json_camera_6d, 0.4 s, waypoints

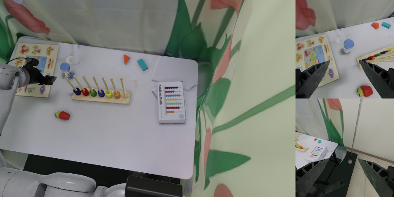R 450 66 784, -18 -57 80, 98 -21 7, 78. L -446 -101 1024, 20 -16 97, 91 38 -13, 78. Camera 1092, 0 -32 -95
{"right": {"position": [0.450, 0.066, 0.784], "rotation": [-0.123, -0.794, -0.596, 0.976, -0.206, 0.073], "gripper": 0.078}, "left": {"position": [-0.446, -0.101, 1.024], "rotation": [0.351, -0.910, -0.221, 0.914, 0.384, -0.130], "gripper": 0.078}}

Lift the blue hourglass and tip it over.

{"right": {"position": [0.450, 0.066, 0.784], "rotation": [-0.123, -0.794, -0.596, 0.976, -0.206, 0.073], "gripper": 0.078}, "left": {"position": [-0.428, -0.150, 1.045], "rotation": [0.332, -0.933, -0.139, 0.930, 0.349, -0.118], "gripper": 0.078}}
